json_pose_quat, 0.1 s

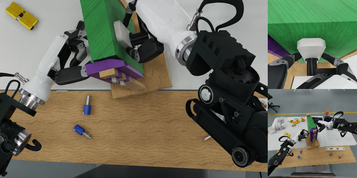R 450 -3 256, -21 70 -68, 96 29 0, 37, tips -3 106 205, -4 164 212, -13 120 143, -34 125 144, -52 130 146. L 427 56 225, 28 -96 -8, 96 29 -3, 9, tips 11 121 203, 12 151 207, 20 119 144, 41 125 145, 59 131 146. Camera 317 -162 859, 6 22 -97, 12 -97 -21
{"right": {"position": [0.450, -0.003, 0.256], "rotation": [0.317, -0.548, -0.736, -0.239], "gripper": 0.037, "thumb": [-0.003, 0.106, 0.205], "index": [-0.004, 0.164, 0.212], "middle": [-0.013, 0.120, 0.143], "ring": [-0.034, 0.125, 0.144], "little": [-0.052, 0.130, 0.146]}, "left": {"position": [0.427, 0.056, 0.225], "rotation": [0.539, 0.431, 0.594, -0.414], "gripper": 0.009, "thumb": [0.011, 0.121, 0.203], "index": [0.012, 0.151, 0.207], "middle": [0.020, 0.119, 0.144], "ring": [0.041, 0.125, 0.145], "little": [0.059, 0.131, 0.146]}}

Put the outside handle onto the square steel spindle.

{"right": {"gripper": 0.000, "index": [-0.004, 0.164, 0.211]}, "left": {"position": [0.428, 0.054, 0.224], "gripper": 0.000, "index": [0.012, 0.152, 0.207]}}
